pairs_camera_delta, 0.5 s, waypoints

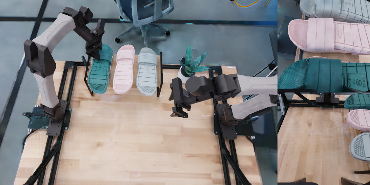R 146 65 832, -74 30 60, -2 -90 43, 73. L -213 -206 1018, 62 50 60, 0 77 -64, 74. Camera 1041, 1 -43 -90

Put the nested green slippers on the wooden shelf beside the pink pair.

R: rotation rx=+0.0 ry=-0.1 rz=+0.1 grip=+1 | L: position x=-7 y=-29 z=-34 rotation rx=+6.0 ry=+2.5 rz=-1.0 grip=-1
